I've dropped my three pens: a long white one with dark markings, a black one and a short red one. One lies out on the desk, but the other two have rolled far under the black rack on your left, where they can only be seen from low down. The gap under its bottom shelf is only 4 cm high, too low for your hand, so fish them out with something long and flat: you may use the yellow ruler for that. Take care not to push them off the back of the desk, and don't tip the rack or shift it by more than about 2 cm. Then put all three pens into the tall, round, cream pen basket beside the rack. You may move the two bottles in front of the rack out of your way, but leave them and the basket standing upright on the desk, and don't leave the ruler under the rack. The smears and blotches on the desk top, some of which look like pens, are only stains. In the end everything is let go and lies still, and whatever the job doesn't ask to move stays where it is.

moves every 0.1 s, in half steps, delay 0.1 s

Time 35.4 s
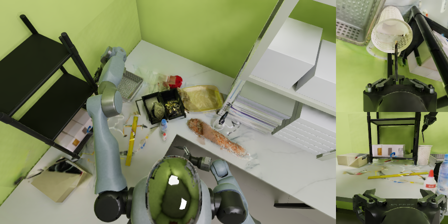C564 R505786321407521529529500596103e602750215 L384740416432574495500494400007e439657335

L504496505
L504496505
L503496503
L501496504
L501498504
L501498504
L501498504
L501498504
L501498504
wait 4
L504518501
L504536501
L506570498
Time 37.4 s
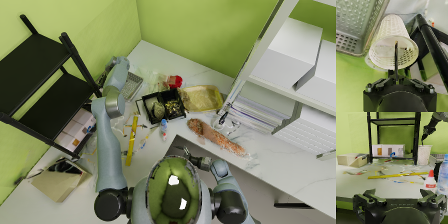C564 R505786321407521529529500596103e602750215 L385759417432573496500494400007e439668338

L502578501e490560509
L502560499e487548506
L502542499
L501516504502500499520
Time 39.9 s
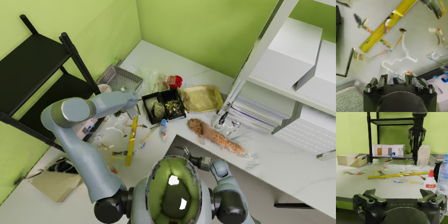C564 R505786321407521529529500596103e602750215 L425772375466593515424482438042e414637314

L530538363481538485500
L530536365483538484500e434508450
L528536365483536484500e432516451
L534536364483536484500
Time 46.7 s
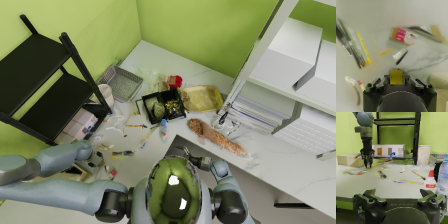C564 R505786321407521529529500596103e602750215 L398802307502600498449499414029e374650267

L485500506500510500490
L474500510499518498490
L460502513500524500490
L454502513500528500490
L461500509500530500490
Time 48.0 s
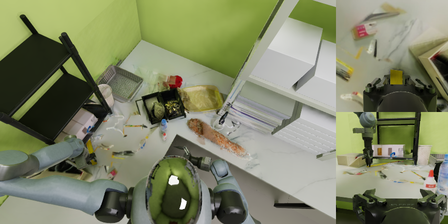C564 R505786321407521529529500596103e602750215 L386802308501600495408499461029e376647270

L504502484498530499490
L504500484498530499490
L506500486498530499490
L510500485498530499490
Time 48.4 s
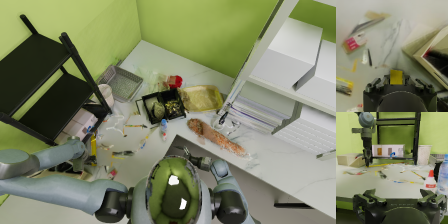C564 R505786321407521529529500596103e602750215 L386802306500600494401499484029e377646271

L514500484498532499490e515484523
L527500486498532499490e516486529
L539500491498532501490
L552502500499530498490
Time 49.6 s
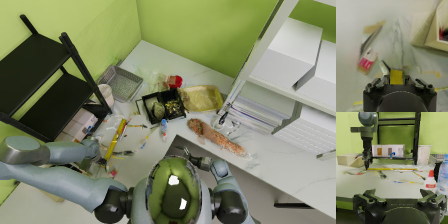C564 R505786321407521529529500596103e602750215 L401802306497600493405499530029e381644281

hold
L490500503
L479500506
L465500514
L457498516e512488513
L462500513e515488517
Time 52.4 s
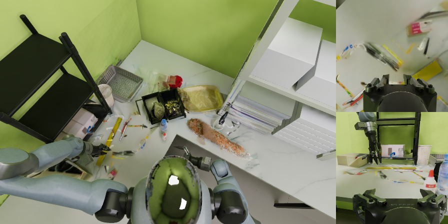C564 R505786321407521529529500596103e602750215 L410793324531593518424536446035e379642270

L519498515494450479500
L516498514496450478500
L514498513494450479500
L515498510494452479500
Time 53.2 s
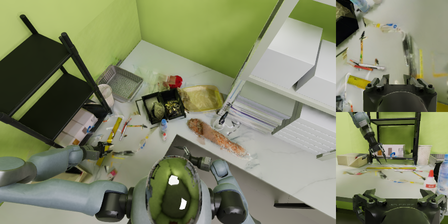C564 R505786321407521529529500596103e602750215 L416791331538584538497542410035e375647264

L512498507492452477500
L511496509492452477500
L511496509492452477500
L511496509492452477500
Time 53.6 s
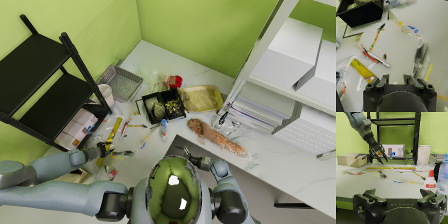C564 R505786321407521529529500596103e602750215 L417791333536581546532535412035e374648262

L512498507492452477500
L514498506492452477500
L514496506492450477500
L515494508492452477500
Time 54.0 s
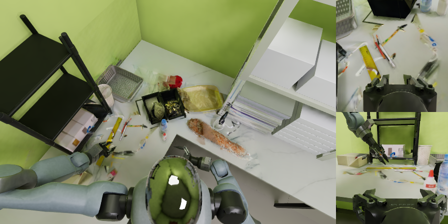C564 R505786321407521529529500596103e602750215 L418790336529579554571520433035e372651259

L515496508492454477500
L513496509493454477500
L512496505495468483500
L511496503497480490500
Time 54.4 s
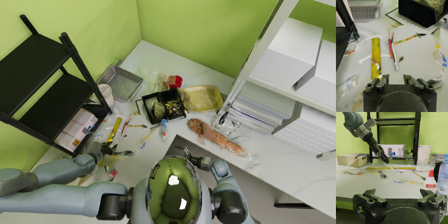C564 R505786321407521529529500596103e602750215 L420790338522578558592504460035e371654257

L505498503499490496500
L508498500
L504498501
L504498501
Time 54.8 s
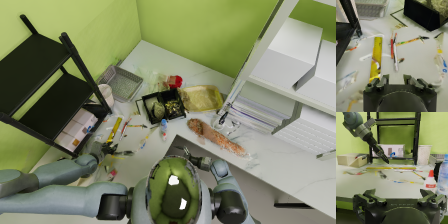C564 R505786321407521529529500596103e602750215 L420790338520578559594501466035e370656256

L504498501
L504498501
L504498501
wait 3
L508518523500496500500
L517536545500492500500
L511530538499492498500
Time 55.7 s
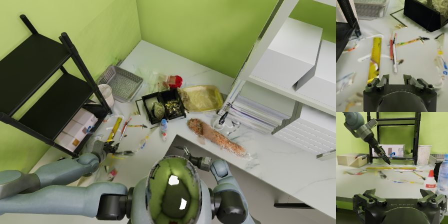C564 R505786321407521529529500596103e602750215 L422792342519578559595501468035e369661256

L503528534
L505536540501496502500
L503534532
L500524521
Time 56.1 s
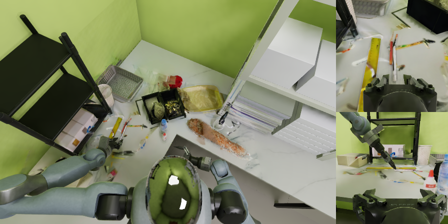C564 R505786321407521529529500596103e602750215 L425798349518578559596500471035e365678254

L493516512501498502493
L496512507501500502493
L495510504501500502490
L494510502500500500493
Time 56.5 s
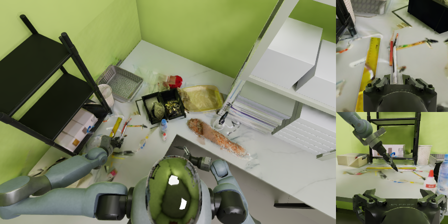C564 R505786321407521529529500596103e602750215 L426801351518578560596500471028e365685254

L494508502500500500474
L496506499500498500476
L498504499500500500487
L497502497500500500492
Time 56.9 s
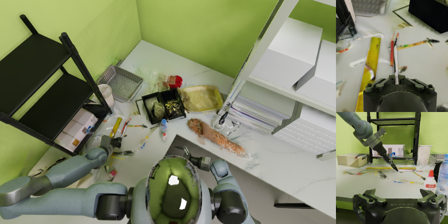C564 R505786321407521529529500596103e602750215 L425802352518578560596500471009e365686253

L495502497501500502492
L495504497499500502492
L499488496
L499470498
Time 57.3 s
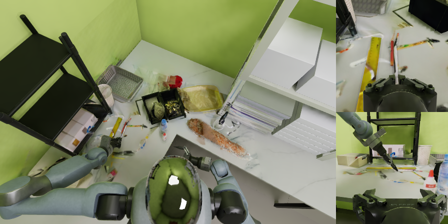C564 R505786321407521529529500596103e602750215 L425802351518578560596500471009e365685254

L499440502
L501422502
L502448501
L504486501
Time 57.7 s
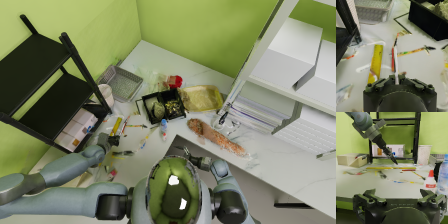C564 R505786321407521529529500596103e602750215 L424791352517578560596501472009e366673254

hold
hold
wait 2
L504484505501506502492
L508466514500514506492
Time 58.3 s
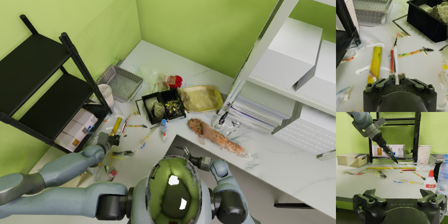C564 R505786321407521529529500596103e602750215 L425790351518579559596500471009e366671254

L518426534501528512492
L530398546501538516492
L530382554503540518492
L532384553503542518492
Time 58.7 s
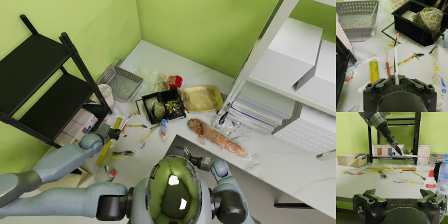C564 R505786321407521529529500596103e602750215 L430774357523581553586508450009e367665254

L526384555501542518492e513458532
L528384556501540516492e532406555
L523388558500544523492
L521392559498544523492
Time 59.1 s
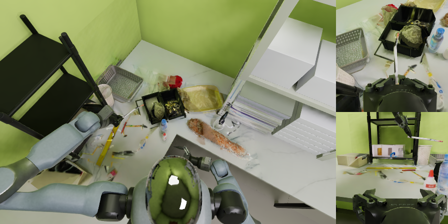C564 R505786321407521529529500596103e602750215 L436753366528584546567517428009e370657259

L507392569499542525492
L497398571497542528492e603382571
L481410578495542533492e609400577
L465420583494540537492
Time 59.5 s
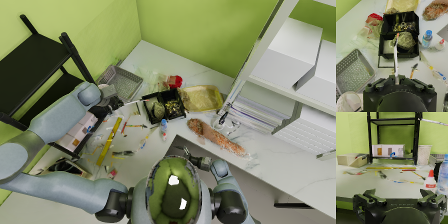C564 R505786321407521529529500596103e602750215 L440732376527590533535523409009e387632273

L450438587492534538492
L438450590491532542492
L422472591490528544492
L412484591490524546492
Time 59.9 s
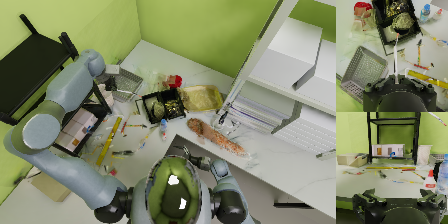C564 R505786321407521529529500596103e602750215 L431719391507598521500521402009e408622291

L400502587488518547492
L395512584488516547492e560552595
L390518583488516547492e553566591
L394518582490518546492
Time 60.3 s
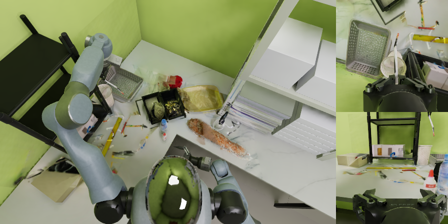C564 R505786321407521529529500596103e602750215 L408720410471595512476505403009e425630313

L403514575492516544492
L411512569492514540492
L437508549494510529492
L461504532497506518492
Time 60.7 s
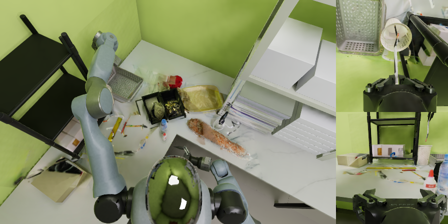C564 R505786321407521529529500596103e602750215 L390723423447584511466490406009e433644327

L482496516500502508492
L495496505
L499496504
L501498502
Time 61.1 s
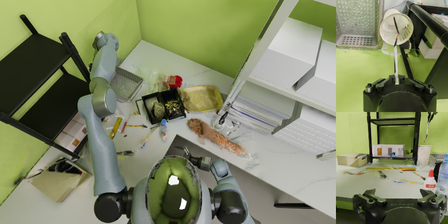C564 R505786321407521529529500596103e602750215 L385724427442580511465487407009e435650331

hold
hold
hold
hold
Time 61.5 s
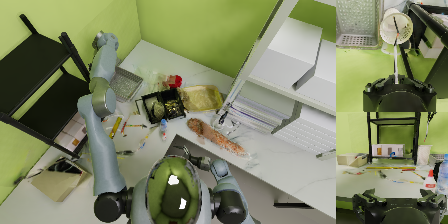C564 R505786321407521529529500596103e602750215 L385724427441580511465487407009e435650331

L502520501
L506540498
L510578493
L514602492
L512608490
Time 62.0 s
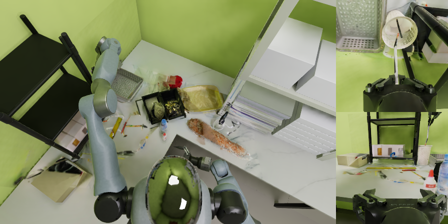C564 R505786321407521529529500596103e602750215 L386731428441580512465488407009e435651331

L508598492
L503588495e483544513
L501584496e480548512
L503570495
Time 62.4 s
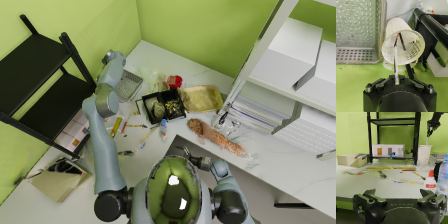C564 R505786321407521529529500596103e602750215 L388751427440579512465487407009e435659334

L502548499
L501522502500500500517
L501508502500500500517
L501500502500500500514
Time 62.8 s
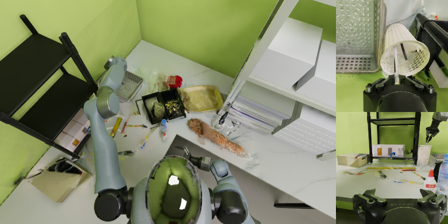C564 R505786321407521529529500596103e602750215 L388762426441580510465486407016e433665336

L501498502e489502499
Le489502499
hold
hold
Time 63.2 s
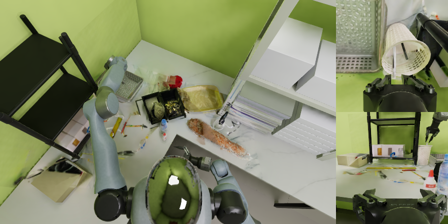C564 R505786321407521529529500596103e602750215 L388761426441580511464486408025e433665336

hold
L508484498
L517466495
L540464487506496490500
L557476475509490481500
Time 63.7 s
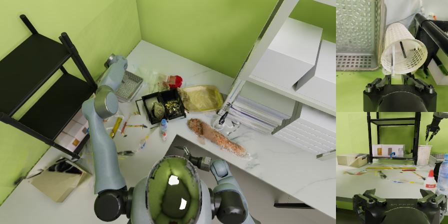C564 R505786321407521529529500596103e602750215 L391757425442581511466488407025e431662334

L568510454512484468500
L579538440517478456500e416456451
L580552432516476452500e397472444
L589554431515478450500
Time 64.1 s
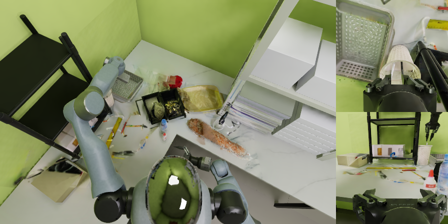C564 R505786321407521529529500596103e602750215 L404760417462592514480506402025e420652326

L589550431517478451500
L584548429518478453500
L576546424516476454505
L571544422516474454505
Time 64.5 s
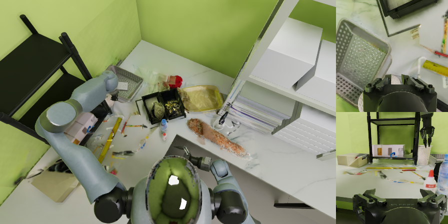C564 R505786321407521529529500596103e602750215 L420770405492597524504524403025e398653312

L556542420517472456500
L551540415515470456500
L537538411513468459500
L528534409514466461500e432564384
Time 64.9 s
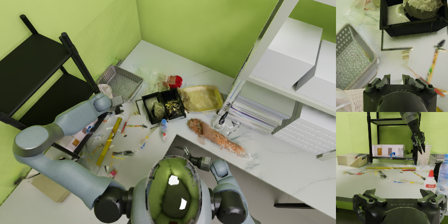C564 R505786321407521529529500596103e602750215 L428776392513592536532531410029e379663295

L515530406514464461500e443566373
L507528407512464463500
L496522412509464466500
L493518415508464469500
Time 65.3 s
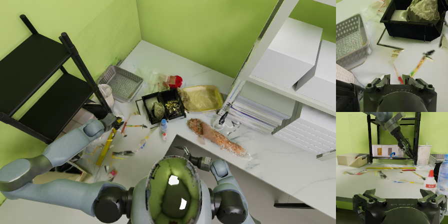C564 R505786321407521529529500596103e602750215 L428783373526581553566526430029e366681264

L486516423508464471500
L486514423508466471500
L482516420510462470500
L477516417510458468500e561546348
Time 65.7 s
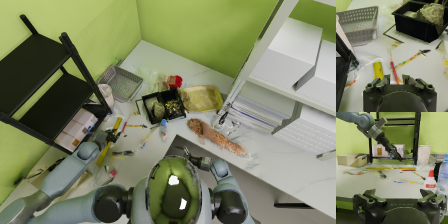C564 R505786321407521529529500596103e602750215 L423787357526571566587513452029e369698232

L483514434506470476500e551520392
L490508457504480486500
L498500484505492495500
L504502493
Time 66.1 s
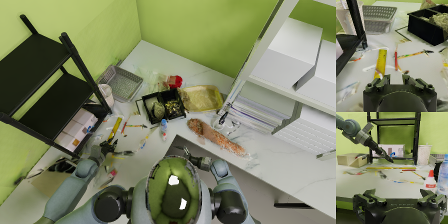C564 R505786321407521529529500596103e602750215 L419789346521564574596502471029e378704211

hold
hold
hold
L509514524
L516528549
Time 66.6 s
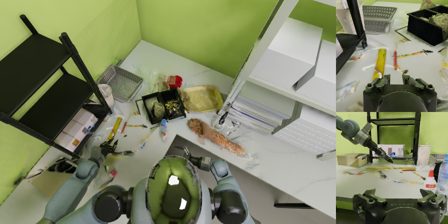C564 R505786321407521529529500596103e602750215 L420790345522564574596501471029e377704212

L514528558
L511532555
L512538557
L505524538
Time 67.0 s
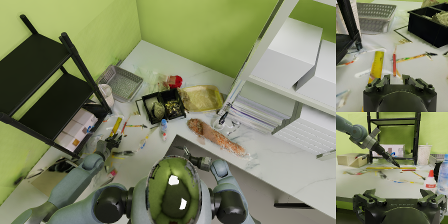C564 R505786321407521529529500596103e602750215 L424797356522564574596501471029e372708226

L500514523e504526515
L504516520e508534508
L504516515
L501510510
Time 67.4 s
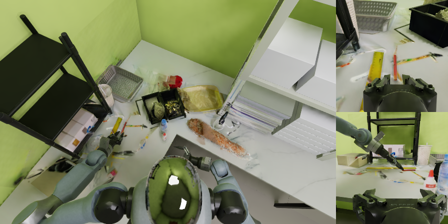C564 R505786321407521529529500596103e602750215 L425801361522564574596501471029e372713232

L499510504499500498493
L499510502499500498493
L498506501500498500473
L500502500500498500476
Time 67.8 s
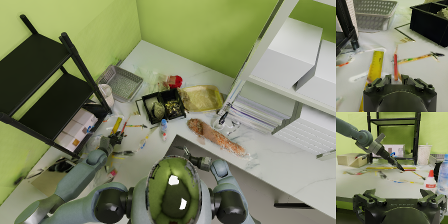C564 R505786321407521529529500596103e602750215 L425802362522564574596500471024e372715233

L500500500500500500488
L500500500500500500494
L500500500500500500494
L500500500500500500494
L500484500
L500468500
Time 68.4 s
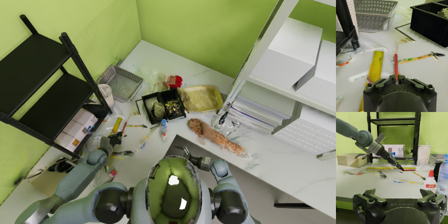C564 R505786321407521529529500596103e602750215 L425802362522563574596500471008e372716232

L502438501
L504420501
L507446502
L506484498
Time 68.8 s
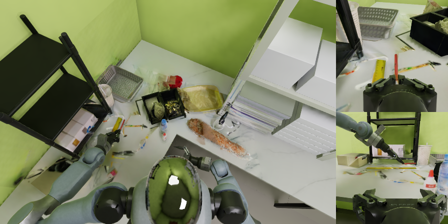C564 R505786321407521529529500596103e602750215 L425791363522563574596500472008e371709231

L501502496
hold
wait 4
L499488513494508508493
L497476526489514513493
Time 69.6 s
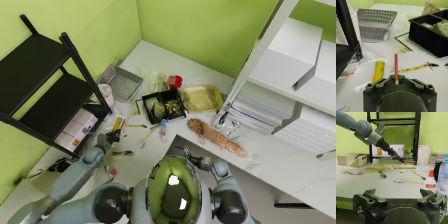C564 R505786321407521529529500596103e602750215 L425790362522565573595501470008e370706233

L495450549489524522493
L492450552482530526493
L488442560481530528493e491314658
L483446559482530530493
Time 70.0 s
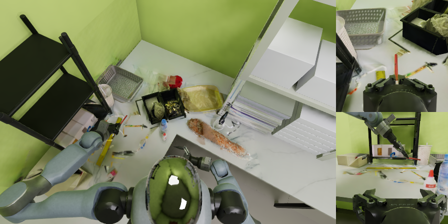C564 R505786321407521529529500596103e602750215 L426781370524576560588510453008e366688253

L486446560480532533493
L483448559478532531493
L484438567480532531493
L478436571479532535493e616374615
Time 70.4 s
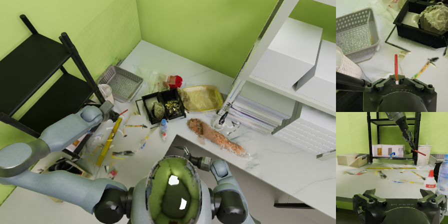C564 R505786321407521529529500596103e602750215 L425770380519590540570517430008e376656281

L479432574479534535493e638382615
L474430576479534535493
L464434577477530538493
L464434579477530538493
